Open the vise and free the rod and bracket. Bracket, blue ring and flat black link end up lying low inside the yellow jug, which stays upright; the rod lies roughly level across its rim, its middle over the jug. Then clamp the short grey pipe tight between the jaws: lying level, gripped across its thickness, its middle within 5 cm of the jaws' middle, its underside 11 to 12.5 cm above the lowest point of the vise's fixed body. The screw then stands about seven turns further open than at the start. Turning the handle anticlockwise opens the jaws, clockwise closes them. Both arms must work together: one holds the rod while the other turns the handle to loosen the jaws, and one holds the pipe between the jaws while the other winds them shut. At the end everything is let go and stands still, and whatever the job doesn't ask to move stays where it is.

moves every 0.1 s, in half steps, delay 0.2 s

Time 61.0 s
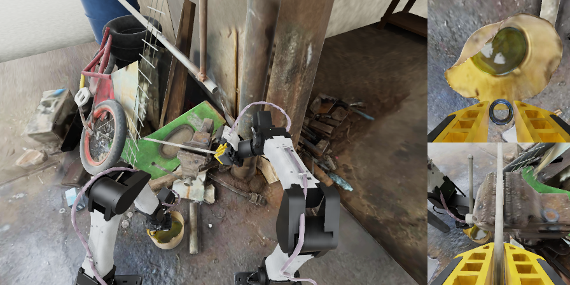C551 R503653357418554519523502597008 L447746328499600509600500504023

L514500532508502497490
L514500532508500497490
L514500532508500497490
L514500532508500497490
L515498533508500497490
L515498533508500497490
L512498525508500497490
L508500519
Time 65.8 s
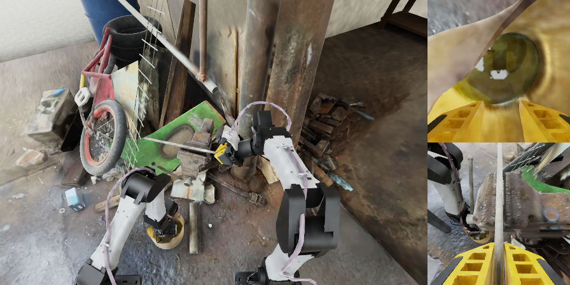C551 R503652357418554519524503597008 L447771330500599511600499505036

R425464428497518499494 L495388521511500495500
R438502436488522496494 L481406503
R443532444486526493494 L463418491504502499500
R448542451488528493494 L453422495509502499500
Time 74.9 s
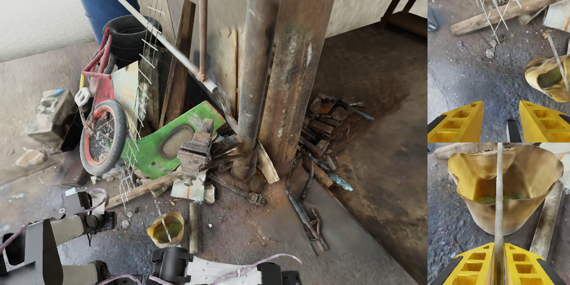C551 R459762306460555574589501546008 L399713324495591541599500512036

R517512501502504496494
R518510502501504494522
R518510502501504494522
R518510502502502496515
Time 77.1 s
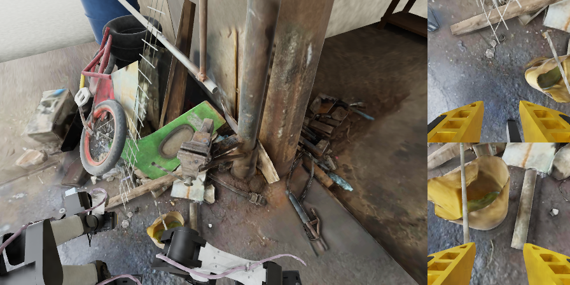C551 R474752310469568567595517527048 L399713324495591541599500512036

R530568545480512506508
R531570539481510503500
R526566531484506501500
R518558524488504501500
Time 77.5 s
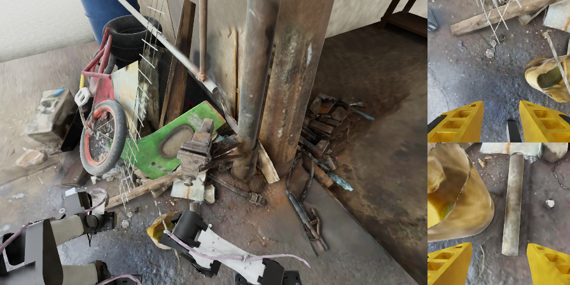C551 R479761318472573562596523515056 L399713324495591541599500512036

R517550518490502499500
R517542515492502498500
R519536511493504497500
R519524504497502495500
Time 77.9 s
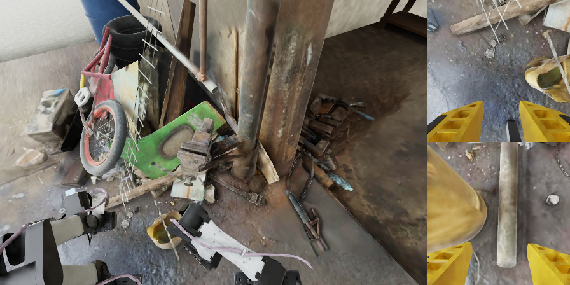C551 R480772324472577557595528509056 L399713324495591541599500512036

R518522498498502494500
R517522496500502493500
R515524497500502493500
R517524496500502493500
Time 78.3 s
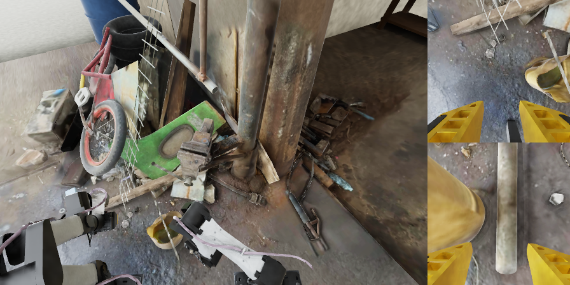C551 R480775326471578555595530508056 L399713324495591541599500512036

R517524496500502493500
R516524494500502493500
R517518493500502493500
R518512495500502493500
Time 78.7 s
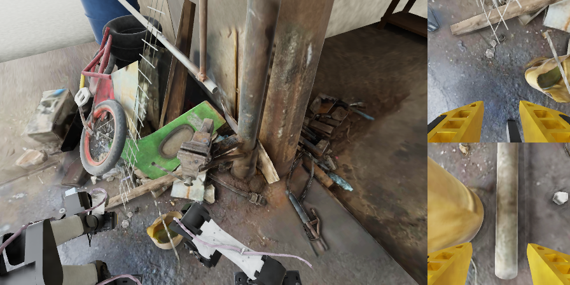C551 R479778326471578555595530508056 L399713324495591541599500512036

R518508495500502493500
R518508495500502493500
R518508495500502493500
R517508496500502493500
R518506495500502493500
R518506495503502493500
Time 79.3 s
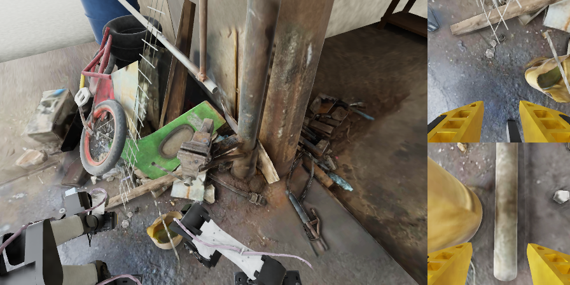C551 R479779326471579555595530508056 L399713324495591541599500512036

R518506495503502493500
R518506495503502493500
R518504498503504493500
R518504498501504494500
R518504498503504493500
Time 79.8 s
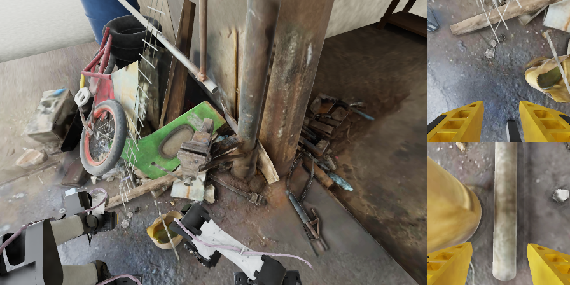C551 R480780326471579554595529508056 L399713324495591541599500512036

R518504498503504493500
R518504498503504493500
R519504499503504493500
R519504499503504493500
R519504499503504493500
R519504499503504493500
R519504499503504493500
R519504499503504493500
R516502499501502494500
R510500501
R504500499
hold
R498522497
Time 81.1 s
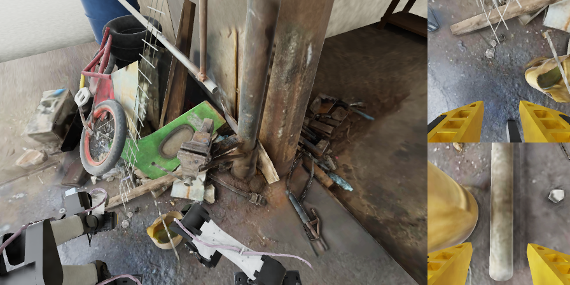C551 R481780326473579555596528507056 L399713324495591541599500512036

R491546494500502500500
R487568487
R480574485499500503500
R479560487
R484546494
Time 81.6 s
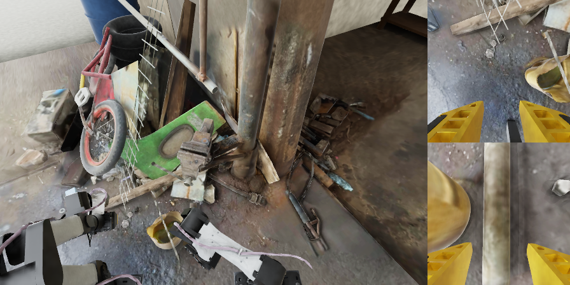C551 R481787325474579555596527506056 L399713324495591541599500512036

R484536498
R483532499
R487520499
R493508497
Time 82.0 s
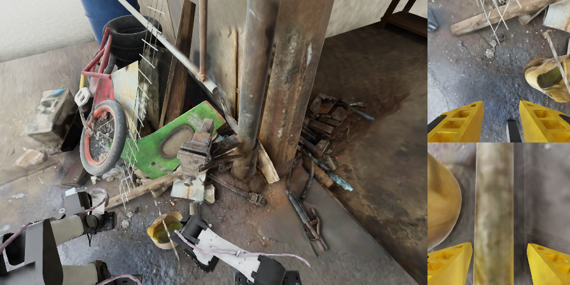C551 R478797324473579555596528507056 L399713324495591541599500512036

R494500499
R495500496
R495502496499500503460
R496502498498500501460
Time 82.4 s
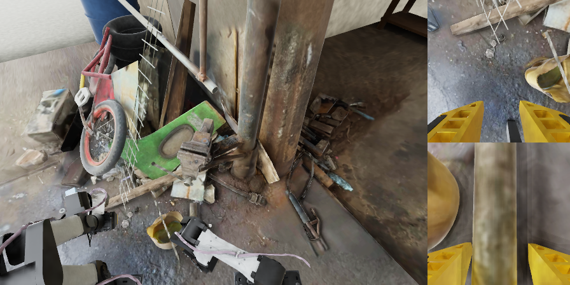C551 R477799324473579555596528507056 L399713324495591541599500512036

R501502497500502500463
R501502497500502500463
R501502497500502500463
hold
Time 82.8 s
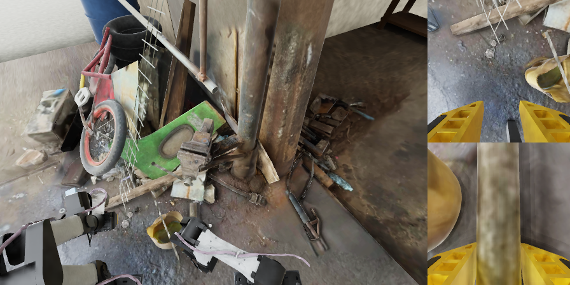C551 R477799324472579555595529507039 L399713324495591541599500512036

hold
hold
hold
R508492497499496498490
R513482498499492498490
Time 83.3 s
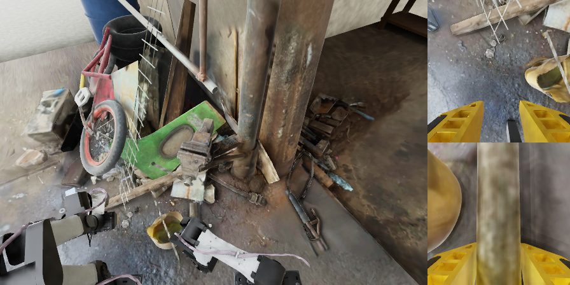C551 R477799324472579555595529506039 L399713324495591541599500512036

R524482500500484500490
R531484503500478500490
R521496513501482502490
R510508515502486499490
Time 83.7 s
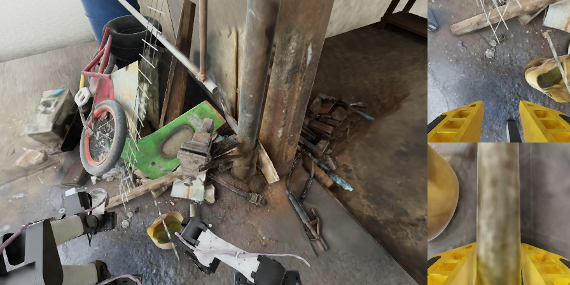C551 R479798322470579553595529510039 L399713324495591541599500512036

R499506513503492501490
R497502509
R497500509499498503520
R497500509498498504521
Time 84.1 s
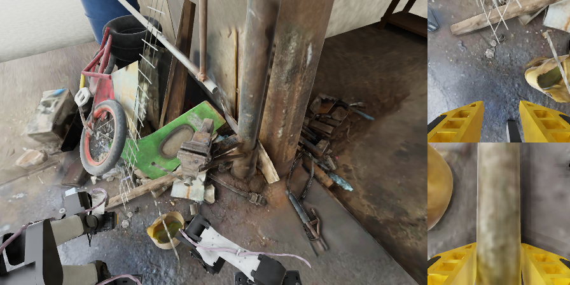C551 R482799322468579552595528516039 L399713324495591541599500512036

R497500509498498504518
R494498506
R495498503
R495498503
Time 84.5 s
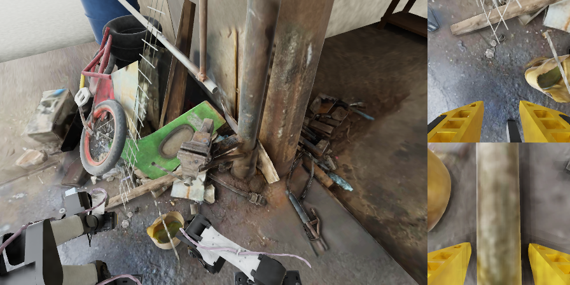C551 R482799323468579553595528515058 L399713324495591541599500512036

R493498504
R495498503
R499476513
R506454523
R501418548504498495500
R481384575511496491500
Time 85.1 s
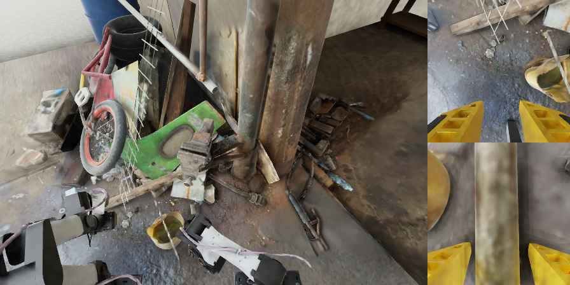C551 R483799323468579553595528515058 L399713324495591541599500512036

R464368597518496488500
R464368608525498483500
R477418578520498487500
R489460548513498491500
